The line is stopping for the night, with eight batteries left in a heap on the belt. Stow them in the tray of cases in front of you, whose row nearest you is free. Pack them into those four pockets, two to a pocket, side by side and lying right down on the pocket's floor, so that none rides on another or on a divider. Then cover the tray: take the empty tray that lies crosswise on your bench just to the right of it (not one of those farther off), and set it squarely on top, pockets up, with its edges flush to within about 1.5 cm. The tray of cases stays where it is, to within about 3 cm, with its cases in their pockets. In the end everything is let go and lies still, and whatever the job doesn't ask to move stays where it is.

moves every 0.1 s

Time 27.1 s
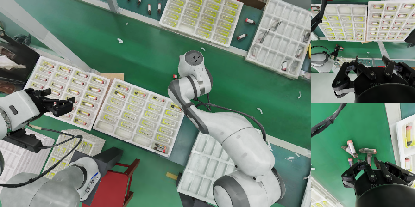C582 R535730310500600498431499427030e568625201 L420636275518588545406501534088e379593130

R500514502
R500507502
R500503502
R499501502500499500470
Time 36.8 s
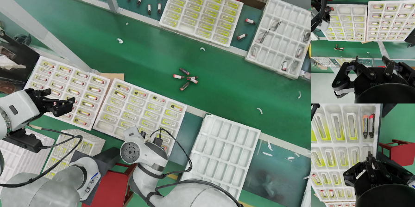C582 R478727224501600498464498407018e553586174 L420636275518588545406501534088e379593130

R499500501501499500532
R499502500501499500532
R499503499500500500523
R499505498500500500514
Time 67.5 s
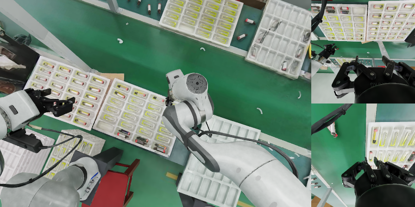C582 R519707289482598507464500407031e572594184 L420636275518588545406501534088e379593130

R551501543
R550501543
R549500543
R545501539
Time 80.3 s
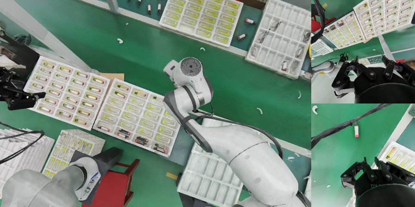C582 R530712303499600507507507400036e568605193 L404626281534588534427502568088e366589141

R555500534500494500500
R548500530500496500500
R543501527500497500500
R530501520
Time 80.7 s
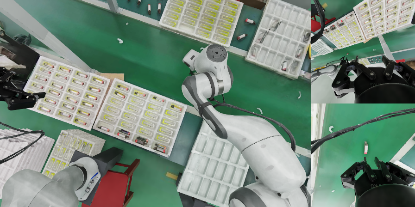C582 R550713315499600507513507401036e575613197 L404626281534588534427502568088e366589141

R521500514
R508499507
R502500502
hold
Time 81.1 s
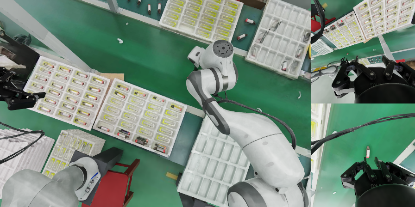C582 R554713318499600507513507401036e575617198 L404626281534588534427502568088e366589141

hold
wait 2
R500510500
R501519501500501501500
R501532503500503501500
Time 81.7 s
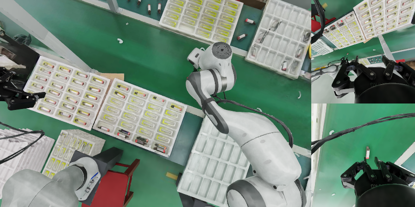C582 R554718318498600506512506401036e575619199 L404626281534588534427502568088e366589141

R501537505501503500500
R500533505
R499527505
R500517503
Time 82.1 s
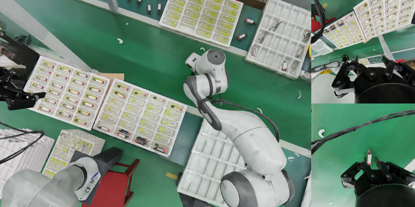C582 R554730319498600507510507401036e575627201 L404626281534588534427502568088e366589141

R500513503
R500507502
R500502502
R500500501500500500464
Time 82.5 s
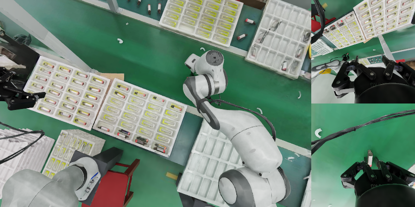C582 R554734319498600507510507401034e574629202 L404626281534588534427502568088e366589141

R500500501500500500464
R500500501500500500468
R500500501500500500477
R500500500500500500486
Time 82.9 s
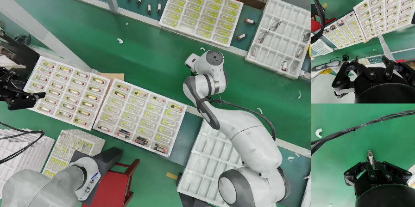C582 R554733319498600507510507401014e574629202 L404626281534588534427502568088e366589141

R500501500500500500486
R500500500500500500486
hold
R500490499
R501479498
R495460492500501500490
R488450486
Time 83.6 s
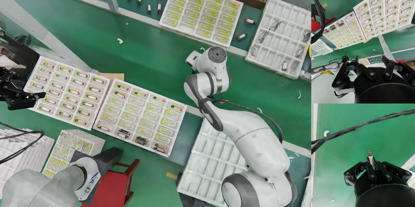C582 R553723319498600508510508401014e574623200 L404626281534588534427502568088e366589141

R469458476499503500490
R456471470498505500490
R446489467499505500490
R445495469500505500490
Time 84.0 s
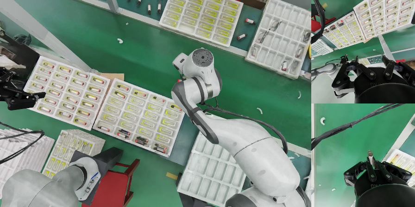C582 R533712307499600506504506400014e569609195 L404626281534588534427502568088e366589141

R447500468499506500490
R447500468499507500490
R446499469499507500490
R446499469499507500490
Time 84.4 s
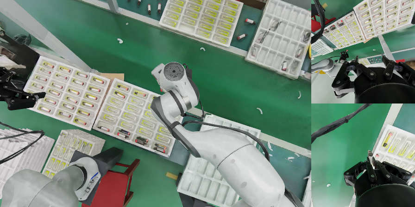C582 R510712294499600504494504400014e561603191 L404626281534588534427502568088e366589141

R447500469499507500490
R447500469499507500490
R447499469499507500490
R446499470499508500490
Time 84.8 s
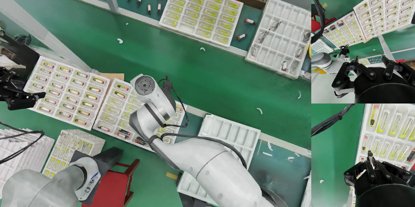C582 R487713281499600503484503401014e552602188 L404626281534588534427502568088e366589141

R447499469499508500490
R447499470499507500490
R447500471499506500490
R446500472499506499490
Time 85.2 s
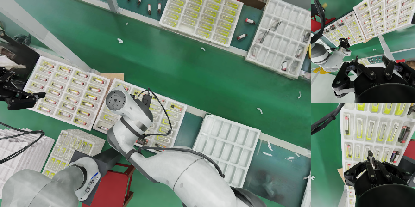C582 R464713268499600501475501403014e541603185 L404626281534588534427502568088e366589141

R446500471499506499490
R446500471499506499490
R447503472499506500490
R447507473499505500490
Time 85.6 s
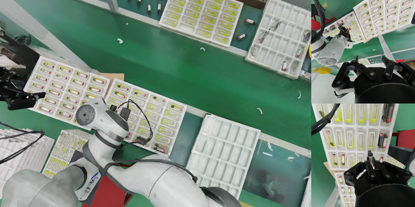C582 R441714255500600500467500406014e530609183 L404626281534588534427502568088e366589141

R456514478499503500490
R465519483500502499490
R482520493
R491519498
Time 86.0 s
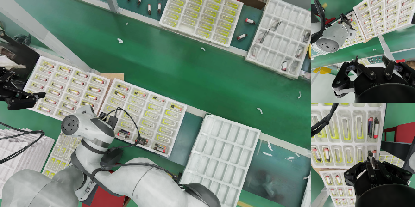C582 R428722248500600499465500406014e521618182 L404626281534588534427502568088e366589141

R498509501
R499502502
R500497500
R501498500
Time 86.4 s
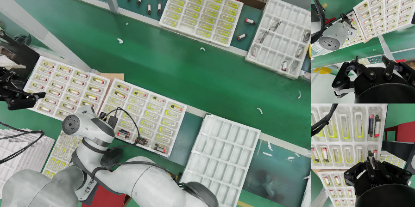C582 R427723249500600500465500406014e521619182 L404626281534588534427502568088e366589141

hold
hold
hold
hold
hold
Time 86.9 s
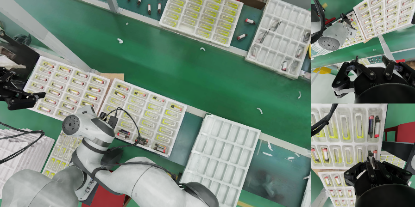C582 R428723249500600500465500406014e521619182 L404626281534588534427502568088e366589141

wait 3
R499506500
R499513499
R498512500
R498506501
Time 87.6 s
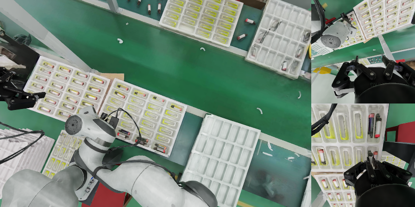C582 R428727248500600499465499406014e520621182 L404626281534588534427502568088e366589141

R499498501500500500516
R500499500500500500516
R500500500500500500516
R499500500500500500508
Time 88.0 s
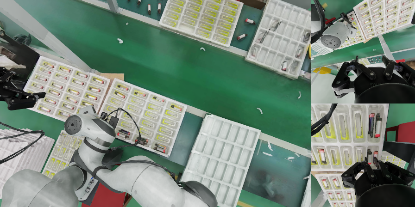C582 R428726248500600499465500406030e520620182 L404626281534588534427502568088e366589141

R500486500
R502472500
R524463493500504500500
R544466487499508500500
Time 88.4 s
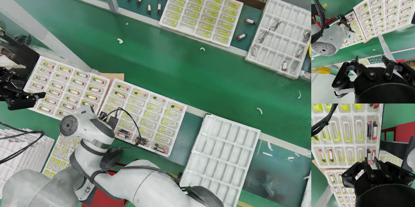C582 R433715248501600500461500408030e525611180 L404626281534588534427502568088e366589141

R563481482499512501500
R565490481500514501500
R566500479500516501500
R564500480500518501500
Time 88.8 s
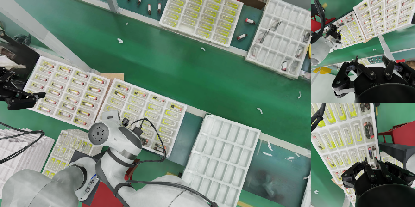C582 R460711241500600499441499419030e540590173 L404626281534588534427502568088e366589141

R565500482500519501500
R565501482501520500500
R565501480501521500500
R565500481500522501500
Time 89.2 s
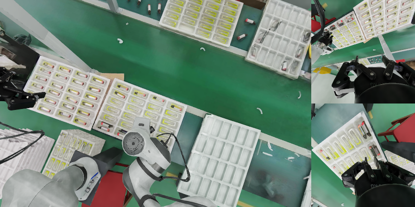C582 R487711233500600499419500441030e551578161 L404626281534588534427502568088e366589141

R565500482500522501500
R565501482500522501500
R564501481501523500500
R564500482501523501500
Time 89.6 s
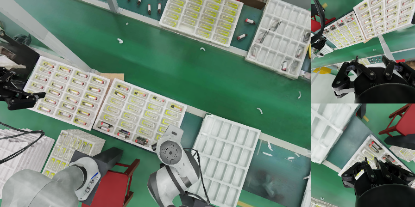C582 R515711226500600499404500472030e559570148 L404626281534588534427502568088e366589141

R564500483501522500500
R564501482500522501500
R564500482500521500500
R565500483501520501500
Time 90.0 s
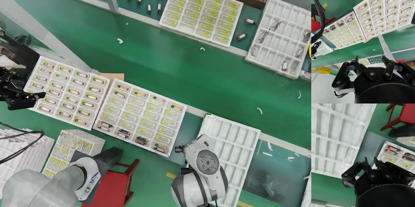C582 R542712219499600499400499504030e564567137 L404626281534588534427502568088e366589141

R565500483501519500500
R564501482500518500500
R564500483500516500500
R564500484500514500500
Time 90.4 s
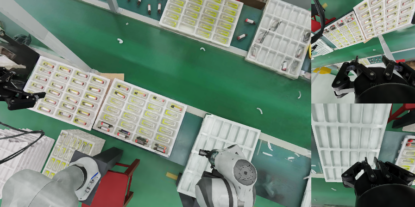C582 R569712212499600499405499530030e567565129 L404626281534588534427502568088e366589141

R558501485501511500500
R551501487501508500500
R536500491500504500500
R527499493
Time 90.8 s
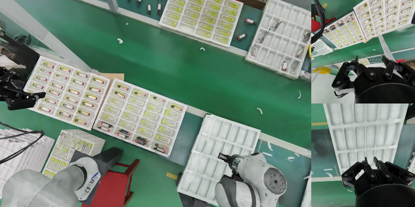C582 R588712207499600500408499540030e570565126 L404626281534588534427502568088e366589141

R511499497
R504500499
hold
hold
R501513500
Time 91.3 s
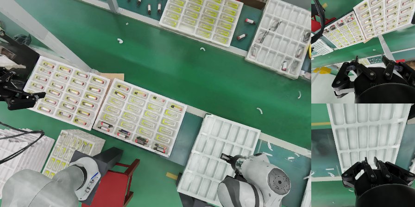C582 R590713207499600500408499540030e571565128 L404626281534588534427502568088e366589141

R503526499500499499500
R503539500
R503540501
R501530502
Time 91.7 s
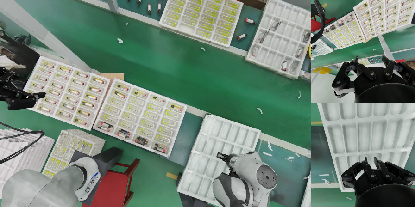C582 R590725206499600499408500539030e574567141 L404626281534588534427502568088e366589141

R501521503
R501509502
R501503501
R501500501500500500470
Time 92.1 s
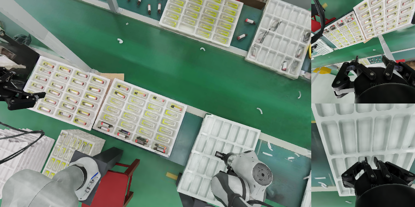C582 R590731206500600499408500539030e576570149 L404626281534588534427502568088e366589141

R500500501500499500470
R500500501500499500473
R500500500500500500483
R501500500500500500492
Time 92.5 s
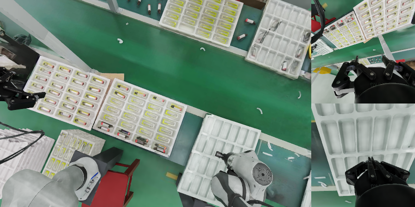C582 R591731207500600500408500539004e576570148 L404626281534588534427502568088e366589141

hold
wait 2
R500492500
R500484500
R499470500
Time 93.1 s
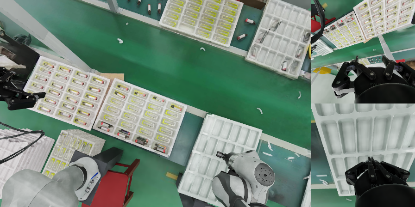C582 R591726207500600500408500538004e574568144 L404626281534588534427502568088e366589141

R497462499
R477468508500496500496
R457477518500492500496
R443492526500487501496
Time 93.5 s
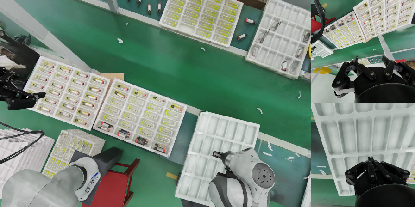C582 R582715210500600500405500532005e570566131 L404626281534588534427502568088e366589141

R446498526500484501496
R448502526500482501496
R445502527500480500496
R445500527500477500496
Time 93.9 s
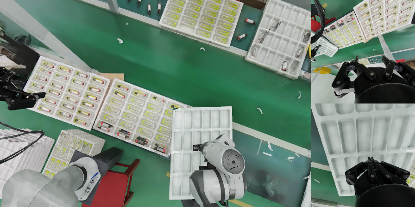C582 R559715221500600500400500505005e567567139 L404626281534588534427502568088e366589141

R447500526499476500496
R448500527499475500496
R448500527499475500496
R448501526500475500496
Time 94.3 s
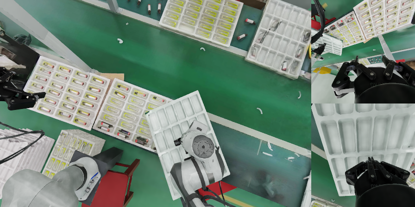C582 R534715233500600500407500463005e563571151 L404626281534588534427502568088e366589141

R448501525500475500496
R447501526500475500496
R447501527499475500496
R447501528499476500496
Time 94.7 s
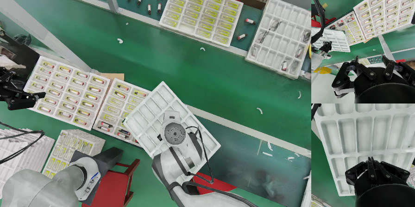C582 R515715242500600500425500434005e559576161 L404626281534588534427502568088e366589141

R446501527499477499496
R446500527500479499496
R446500527500481499496
R449502526500484500496
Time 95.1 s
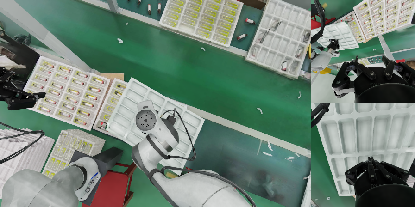C582 R492715253500600500449500414005e553585173 L404626281534588534427502568088e366589141

R451503525499487500496
R459506521499493500496
R465509517
R478513511
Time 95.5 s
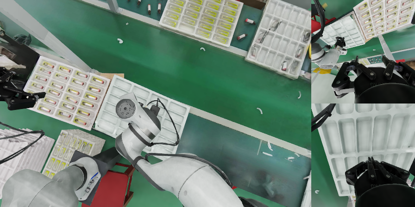C582 R473718262500600499460499409005e545597182 L404626281534588534427502568088e366589141

R487514507
R496508503
R498502501
hold
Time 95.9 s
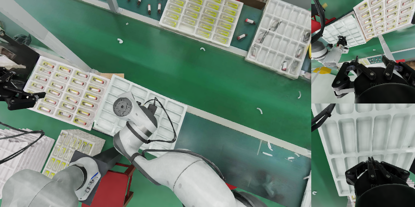C582 R471721263500600499460499409005e543600184 L404626281534588534427502568088e366589141

hold
hold
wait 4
R500503501500499500496
R500506502
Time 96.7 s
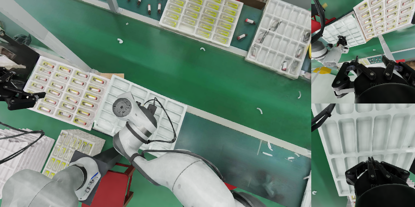C582 R471721263501600499460500408005e543600184 L404626281534588534427502568088e366589141

R500509503
R500510503
R499506502
R499502501
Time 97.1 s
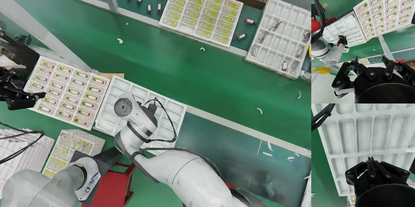C582 R472724263501600499460500408005e543602185 L404626281534588534427502568088e366589141

R499500501500499500522
R500500501500499500522
R500500500500500500520
R500500500500500500511
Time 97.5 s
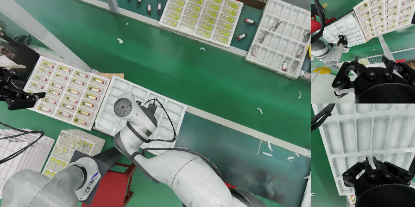C582 R472724264501600499461500408025e543601185 L404626281534588534427502568088e366589141

R500486500
R500473500
R501452497500500500512
R502444493499500500512
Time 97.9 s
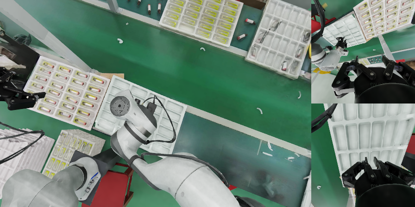C582 R471714264501600500461501408029e544597182 L404626281534588534427502568088e366589141

R510444484499500500527
R516448476499500500518
R521460468499500500531
R523469464499500500523
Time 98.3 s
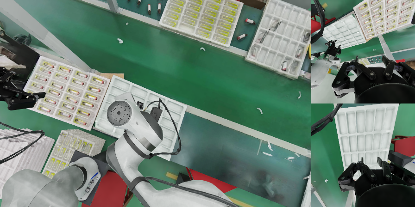C582 R478690254501600500460500408060e550583169 L404626281534588534427502568088e366589141

R519483470499500501515
R514490479500500501506
R505498490
R501500496
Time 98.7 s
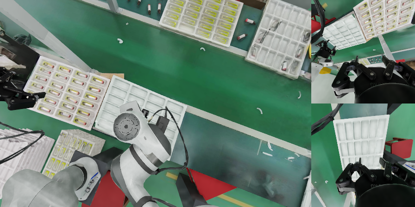C582 R483686247501600500460500408070e553576160 L404626281534588534427502568088e366589141

hold
hold
hold
hold
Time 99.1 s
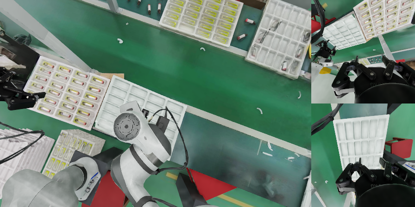C582 R483686247501600499460500408070e554576160 L404626281534588534427502568088e366589141

hold
hold
hold
hold
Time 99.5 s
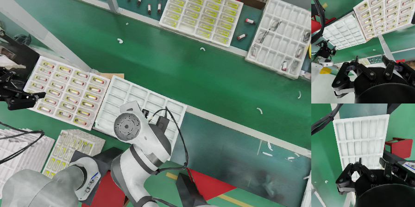C582 R483686247501600499460500408070e554576160 L404626281534588534427502568088e366589141

hold
hold
hold
hold
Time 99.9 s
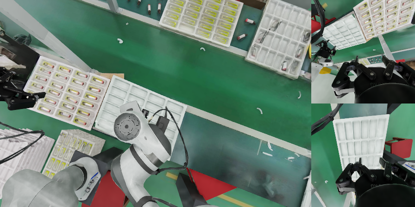C582 R483686247501600499460500408070e554576160 L404626281534588534427502568088e366589141

done
